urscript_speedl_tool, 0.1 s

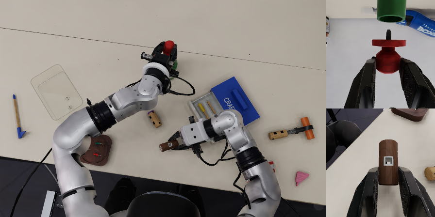R 29 919 141, -81 52 -27, -35 -6 93, 21. L 15 786 370, 31 39 87, -95 3 32, 25. Camera 970, 0 97 25, 100 0 0

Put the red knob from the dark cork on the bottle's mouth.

speedl(in_tool([-0.023, -0.037, 0.035, 0.45, -0.57, -0.27]), a=5) # right
rq_move(255) # right
speedl(in_tool([0.000, 0.000, 0.000, 0.00, 0.00, 0.00]), a=5) # left
rq_move(255) # left
